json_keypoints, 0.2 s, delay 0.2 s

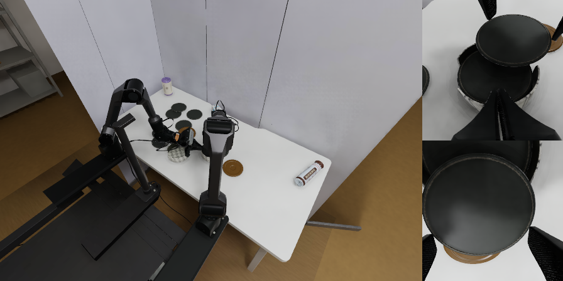R 314 -147 70, 1 -15 -99, 100 2 0, 96. L 279 -31 48, 49 -71 -50, -82 -57 0, 0. Camera -265 -489 890, 54 39 -74, 59 -81 0
{"right": {"points": [312.6, -129.0, 189.0, 255.4, -148.4, 70.1, 371.8, -145.8, 70.7]}, "left": {"points": [219.7, 54.9, 107.7, 270.7, -36.4, 48.0, 287.1, -24.9, 47.9]}}

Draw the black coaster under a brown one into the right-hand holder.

{"right": {"points": [313.0, -119.1, 192.9, 263.3, -137.0, 74.2, 363.2, -135.6, 74.1]}, "left": {"points": [219.6, 54.8, 107.4, 270.7, -36.6, 47.9, 287.1, -25.2, 47.8]}}
